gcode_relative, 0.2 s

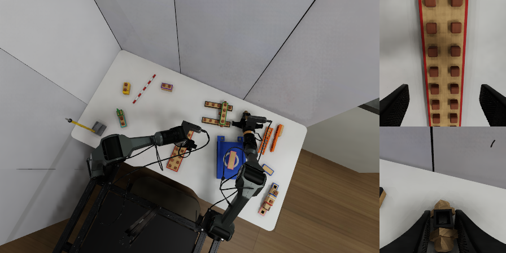R 579 -247 18, 83 28 -49, 32 -95 0, 25. L 280 11 85, 1 0 -100, 2 -100 0, 77. Camera 153 -96 1151, 20 10 -97, 42 -91 0

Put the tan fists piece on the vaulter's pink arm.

T1 G91 G1 X0.9 Y0.4 Z13.3 A0.3 B-0.4 C0.1 S0.0
T2 G91 G1 X0.0 Y0.0 Z0.0 A0.0 B0.0 C0.0 S77.7
